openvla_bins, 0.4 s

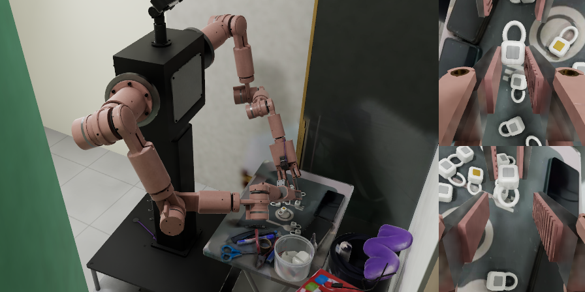R 267 192 1556, 46 20 87, 89 -21 -42, 35. L 277 167 1596, 26 96 5, -91 23 35, 18. Base. Camera 1124, 0 -82 -57

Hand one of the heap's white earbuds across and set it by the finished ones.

128 128 128 128 128 128 113 123 123 114 127 129 128 39 128 128 128
